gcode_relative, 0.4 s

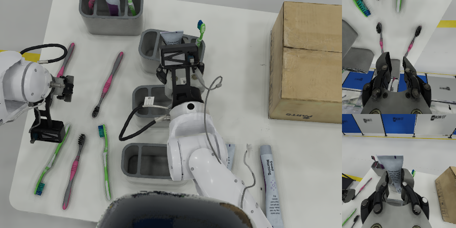R 563 35 276, 95 23 -19, 23 -97 -5, 29. L 502 284 106, 26 -12 -96, 4 99 -11, 29. Camera 143 -5 1283, 27 3 -96, 11 -99 0

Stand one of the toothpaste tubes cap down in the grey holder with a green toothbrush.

T1 G91 G1 X45.1 Y6.6 Z-13.7 A1.3 B1.0 C-2.4 S0.0
T2 G91 G1 X-11.3 Y41.1 Z-27.8 A3.2 B-4.5 C-8.5 S29.2
